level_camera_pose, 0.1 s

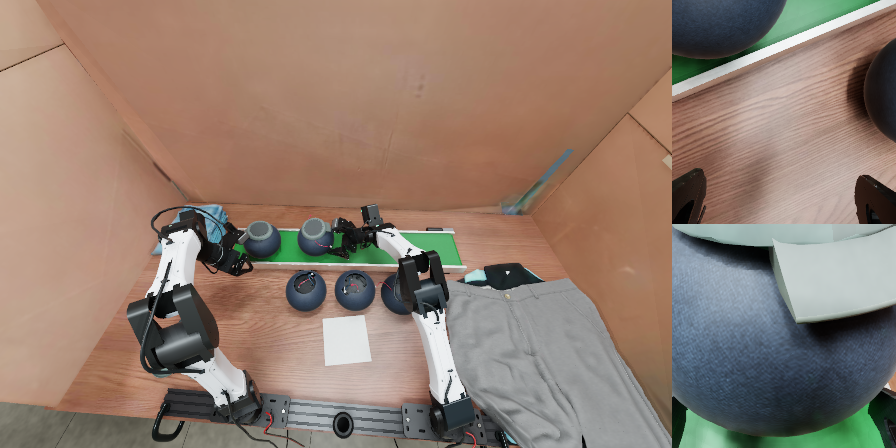R -20 767 564, -87 47 16, 12 -12 99, 94. L -302 685 414, 34 90 26, 87 -20 -45, 75. Camera 850, -1 76 65, 100 1 0
R495692391413547516512488599094 L424671354534590526587480455075

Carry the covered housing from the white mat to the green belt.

R488694387412547512510493599094 L419672347526593524593482469074
